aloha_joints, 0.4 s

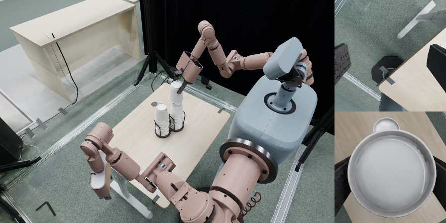R joints -37 80 77 -102 49 124 -21, 483 -164 356, 24 40 -88, 88 -48 2, 68. L joints -128 -106 85 -104 26 138 -30, 426 424 222, 1 2 -100, 70 -72 0, 82. Camera 11 543 1125, 40 -52 -75, -80 -60 0
[-2.238, -1.858, 1.476, -1.813, 0.459, 2.416, -0.519, 1.00, -0.650, 1.405, 1.348, -1.774, 0.849, 2.157, -0.363, 0.83]

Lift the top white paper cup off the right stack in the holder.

[-2.233, -1.862, 1.479, -1.817, 0.461, 2.417, -0.520, 1.00, -0.566, 1.482, 1.088, -1.735, 0.734, 1.950, -0.551, 0.79]
